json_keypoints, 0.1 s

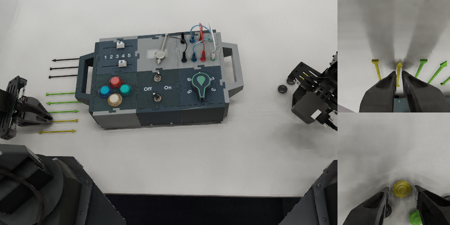R 234 -247 19, -5 22 -98, 68 72 13, 30. L 212 384 17, 2 -54 -84, 100 5 0, 7. Camera -105 6 706, 44 9 -90, 3 -100 -8
{"right": {"points": [239.4, -272.7, 135.6, 216.7, -265.0, 15.4, 250.6, -228.8, 21.7]}, "left": {"points": [209.5, 448.5, 117.6, 225.8, 384.5, 16.5, 199.0, 383.2, 16.6]}}

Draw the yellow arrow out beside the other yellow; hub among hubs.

{"right": {"points": [239.2, -272.6, 141.8, 213.0, -268.6, 21.0, 253.9, -225.0, 28.6]}, "left": {"points": [209.4, 448.0, 123.7, 229.8, 384.1, 22.6, 194.5, 382.5, 22.7]}}
